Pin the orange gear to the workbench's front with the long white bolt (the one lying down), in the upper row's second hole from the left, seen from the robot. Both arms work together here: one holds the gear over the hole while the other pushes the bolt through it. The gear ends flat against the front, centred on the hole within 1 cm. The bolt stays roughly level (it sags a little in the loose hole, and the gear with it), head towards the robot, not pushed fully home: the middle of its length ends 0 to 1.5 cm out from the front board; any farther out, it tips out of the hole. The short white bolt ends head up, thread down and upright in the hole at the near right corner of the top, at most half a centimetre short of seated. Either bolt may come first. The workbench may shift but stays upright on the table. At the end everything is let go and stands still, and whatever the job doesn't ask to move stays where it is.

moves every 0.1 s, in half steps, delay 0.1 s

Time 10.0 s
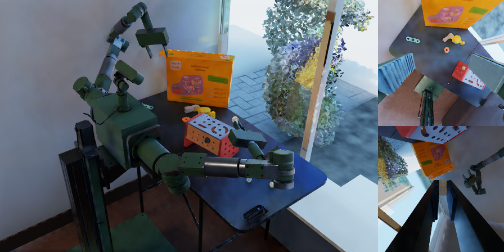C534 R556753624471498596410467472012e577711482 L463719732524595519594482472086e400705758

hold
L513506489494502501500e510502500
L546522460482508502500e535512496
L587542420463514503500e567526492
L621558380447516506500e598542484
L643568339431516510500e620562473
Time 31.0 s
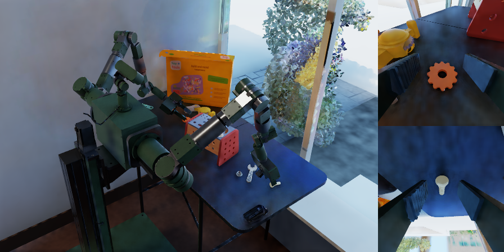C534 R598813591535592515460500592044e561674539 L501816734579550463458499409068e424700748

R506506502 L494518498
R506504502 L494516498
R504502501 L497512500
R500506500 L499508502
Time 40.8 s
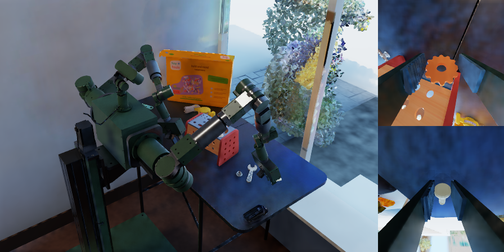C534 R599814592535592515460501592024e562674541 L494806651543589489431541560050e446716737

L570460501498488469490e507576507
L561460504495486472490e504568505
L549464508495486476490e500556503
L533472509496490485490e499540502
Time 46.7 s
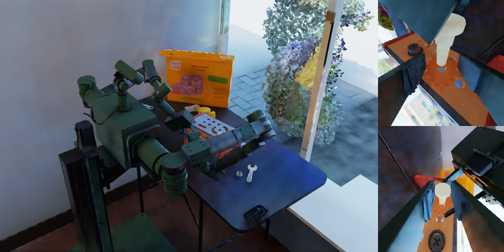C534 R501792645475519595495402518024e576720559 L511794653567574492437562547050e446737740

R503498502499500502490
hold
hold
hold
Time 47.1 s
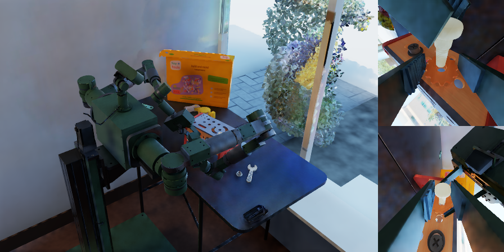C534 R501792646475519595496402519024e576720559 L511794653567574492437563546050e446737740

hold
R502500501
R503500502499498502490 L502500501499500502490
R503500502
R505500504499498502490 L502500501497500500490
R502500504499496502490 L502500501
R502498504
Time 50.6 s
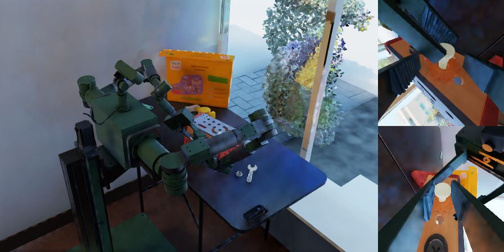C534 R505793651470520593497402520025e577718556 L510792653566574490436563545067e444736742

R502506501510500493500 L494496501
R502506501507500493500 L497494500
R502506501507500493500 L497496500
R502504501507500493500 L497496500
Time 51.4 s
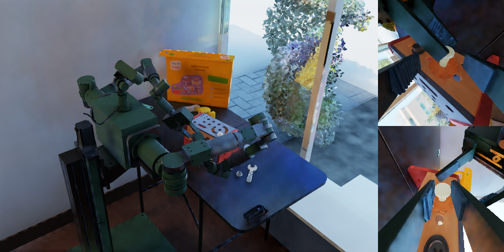C534 R506794652472513595488401510025e577724558 L509791654566574490437563545067e444735742

R502504501507500493500 L497496500
R502504501507500493500 L497496500
R500504503507500493500 L497496500
R502502501505500496500
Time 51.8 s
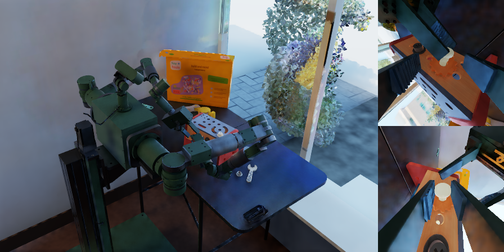C534 R507795652472509596483402504025e577727559 L508790654566574490437563545067e444735742

R500502500505500496500 L499498502
R502504501507500493500 L496496502
R502504501509500491500 L496496502
R502504501506500495500
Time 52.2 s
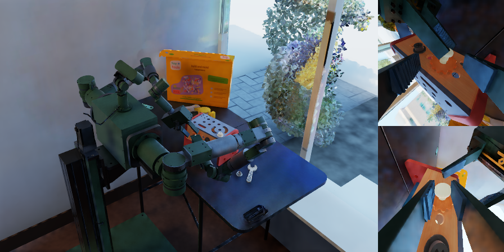C534 R507795652473505596478402499025e577730559 L507790654566574490437563545067e444735742

R500502500
hold
hold
hold
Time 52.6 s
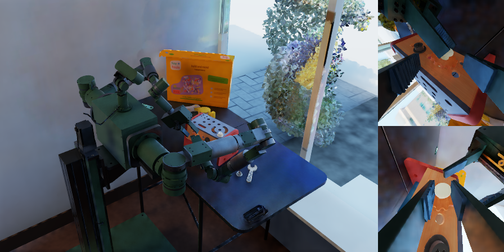C534 R507795652473504596477403497025e577731560 L507789654566574490437563545067e443734742

hold
R503498502495500504514
R505498504491500509510
R506496505490500510500
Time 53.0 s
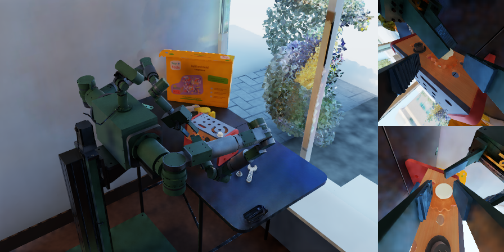C534 R507796653472506596480402500036e577729559 L507789654566574490437563545067e443734742

R506498505489500512500
R506500505488500513500
R503500502491500509500
hold
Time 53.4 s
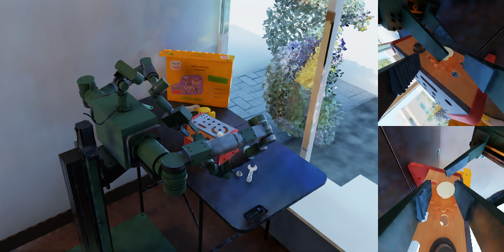C534 R508796653471511595487401508035e577726559 L507789654566574490437563545067e443734742

R498502499501500498500
R498506499
R497504498504500498500
R497502498
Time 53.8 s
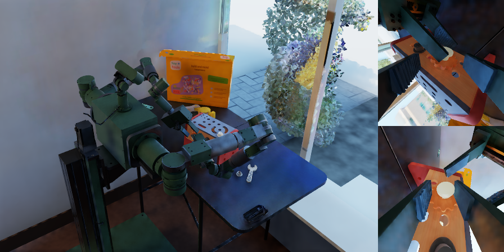C534 R508796653472510595486401507035e577726559 L507789654566574490437563545067e443734742

R498502499502500497500
R498500499
R498500499504500498500
R498500499
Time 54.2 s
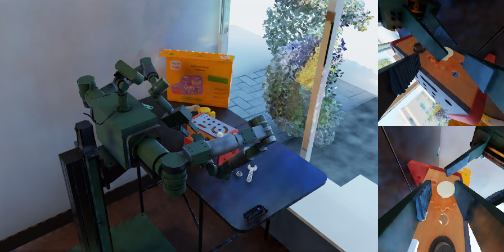C534 R508796653472509596484401505035e577727559 L507789654566574490437563545067e443734742

R498500496502500497500
R498500496504500495500
hold
R497502498504500498500
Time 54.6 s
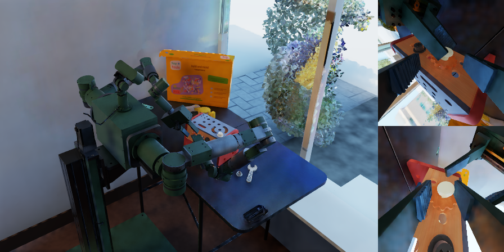C534 R508796653472507596481402502035e577729559 L507789654566574490437563545067e443734742

hold
hold
hold
hold
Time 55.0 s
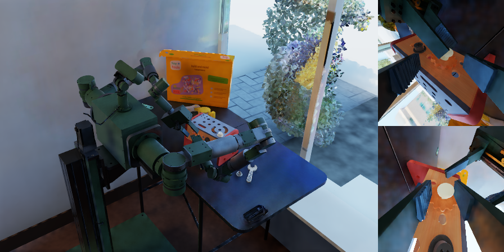C534 R507796652472506596481402501035e578729557 L507789654566574490437563545067e443734742

R503492472e507492483
R505476422e519480452
R505474415501500498500e521478446
R506484457e511488471
R503496492
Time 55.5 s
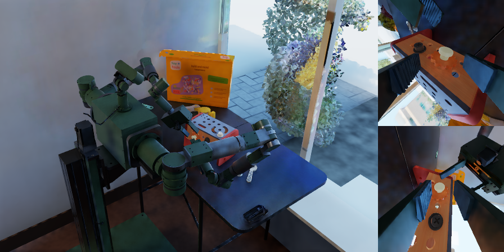C534 R507793639472506596480402501035e580727552 L507789654566574490437563545067e443734742

hold
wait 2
L486486495e501490498
L455460490e501472498
L448456490e498468499
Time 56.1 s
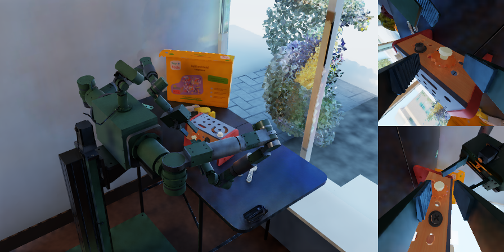C534 R507793639472506596480402501035e580727551 L504787654566574490436563545067e443733742

L475478494e498482499
L496494499
hold
hold
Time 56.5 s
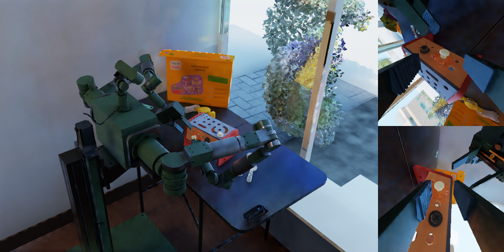C534 R507793639472506596480402501035e580727551 L499782652566574490437563545067e443729742

hold
hold
hold
hold
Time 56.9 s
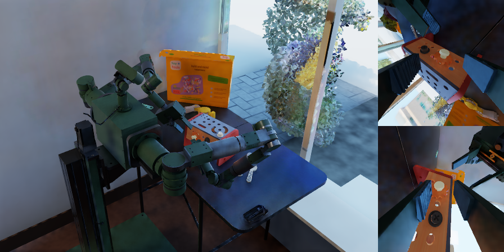C534 R507793639472506596480402501035e580727551 L499782652566574490437563545067e443729742

hold
hold
hold
hold
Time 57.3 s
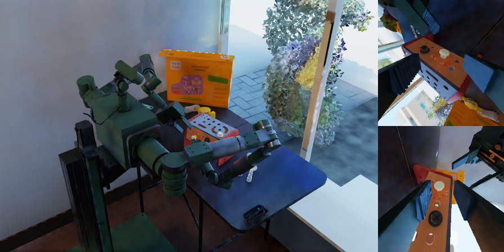C534 R507793639472506596480402501035e580727551 L499782652566574490437563545067e443729742

hold
hold
hold
hold
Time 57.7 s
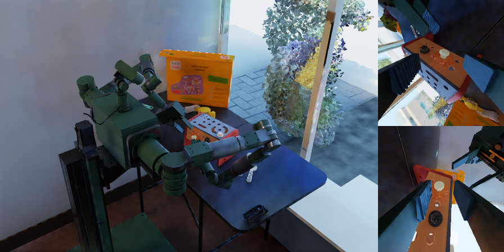C534 R507793639472506596480402501035e580727551 L499782652566574490437563545067e443729742

done
